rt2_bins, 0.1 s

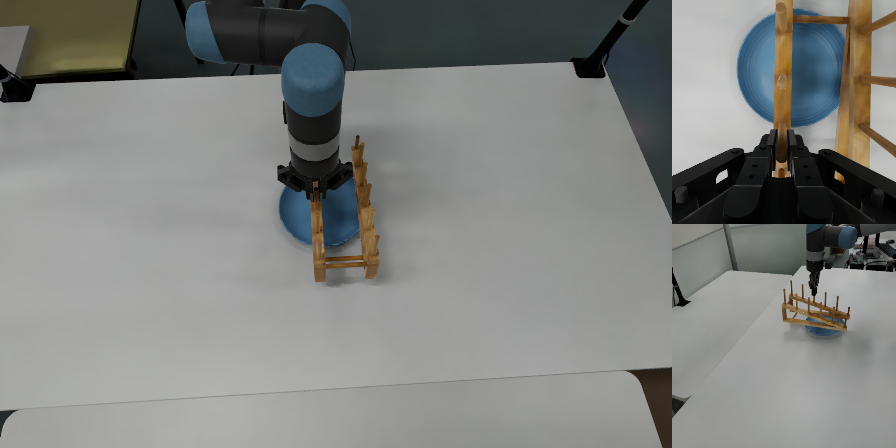R 701 54 192, 1 -2 -100, -8 100 -2, 9. Camera 1078 87 864, -42 0 -91, 0 100 1

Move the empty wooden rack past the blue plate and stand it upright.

0 126 106 128 128 129 130 255
